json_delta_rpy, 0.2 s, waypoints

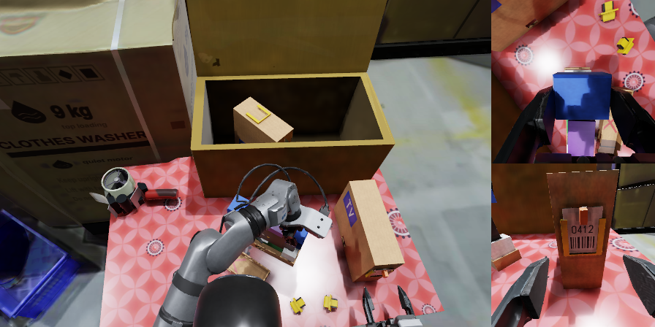R 149 -337 99, 100 6 0, 6 -100 -1, 79. L 269 -128 172, -16 -31 -94, -88 48 -1, 52. Camera 3 0 899, 55 1 -83, 0 -100 0

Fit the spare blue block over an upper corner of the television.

{"right": {"position": {"x": -0.1, "y": 0.0, "z": 0.1}, "rotation": {"roll": 0.0, "pitch": 0.0, "yaw": 0.1}, "grip": 1.00}, "left": {"position": {"x": 2.4, "y": 5.4, "z": -6.1}, "rotation": {"roll": 0.4, "pitch": -0.2, "yaw": -0.2}, "grip": 0.15}}
